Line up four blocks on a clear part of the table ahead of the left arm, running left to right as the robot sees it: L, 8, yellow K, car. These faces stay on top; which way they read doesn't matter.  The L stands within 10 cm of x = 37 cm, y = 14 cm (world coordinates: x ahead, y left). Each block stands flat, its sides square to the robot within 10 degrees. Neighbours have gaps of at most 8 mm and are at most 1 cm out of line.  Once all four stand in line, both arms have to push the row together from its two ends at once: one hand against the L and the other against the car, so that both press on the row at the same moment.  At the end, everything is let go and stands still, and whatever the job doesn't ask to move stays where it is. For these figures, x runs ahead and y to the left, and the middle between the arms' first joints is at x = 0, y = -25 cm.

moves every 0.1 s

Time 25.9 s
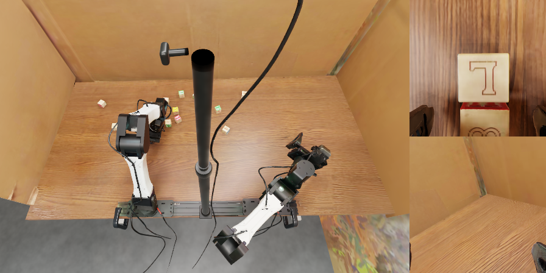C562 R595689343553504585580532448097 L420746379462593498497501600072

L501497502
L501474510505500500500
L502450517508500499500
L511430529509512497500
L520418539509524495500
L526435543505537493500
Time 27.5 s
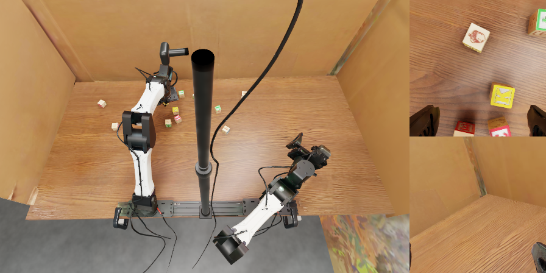C562 R595689343553504585580532448097 L442723421489592539596499529063

L523544502495520501500
L516531495496512500500
L512522494496508499500
L512513497498506498500
L511508498498505498500
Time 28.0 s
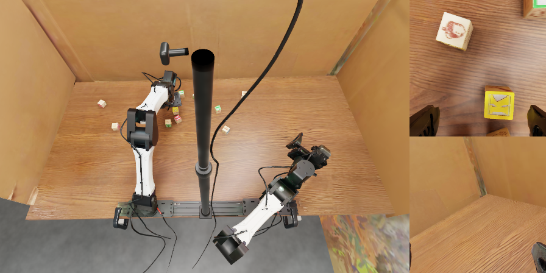C562 R595689343553504585580532448097 L444732421491592537598502520063

L511506497498505498500
L511505497498505498500
L511504497499505498500
L511504497499505498500
L509504497499504498500
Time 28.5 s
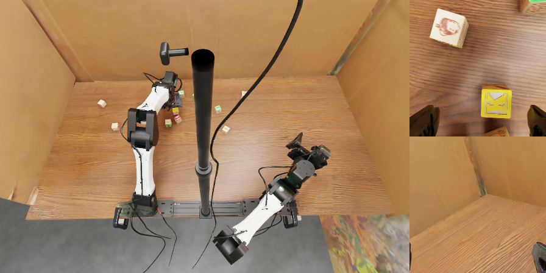C562 R595689343553504585580532448097 L445733420492593536598502517063

L506502499499503498500
L502501500
hold
hold
hold
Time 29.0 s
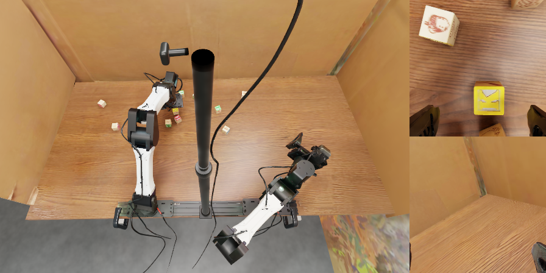C562 R595689343553504585580532448097 L447733420494593536599501515063

L500506503
L502513505
L502521505
L503524504500500501500
L502523500
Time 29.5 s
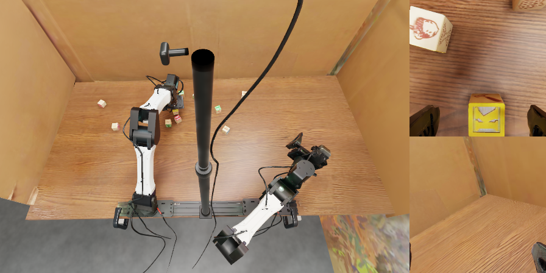C562 R595689343553504585580532448097 L447740423494593537599500515063

L502521498
L501515497
L500510498
L500505499
L500503499
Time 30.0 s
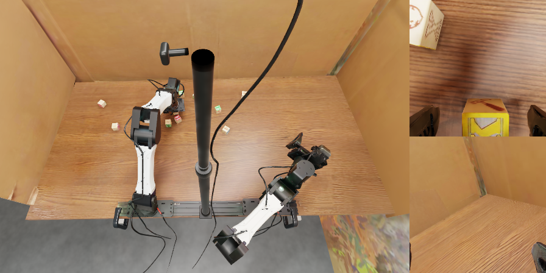C562 R595689343553504585580532448097 L448744422494593536599500515063

L500502499
hold
hold
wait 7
L499500500500500500460
L499500500500500500460
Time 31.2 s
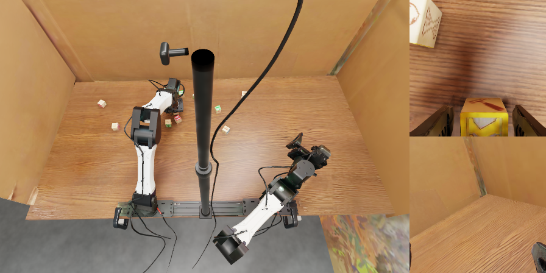C562 R595689343553504585580532448097 L448745422494593536599500514036

L500500500500500500477
L500500500500500500489
L500500500500500500490
L500500500500500500490
L501472507504500500490
L502444513507500499490
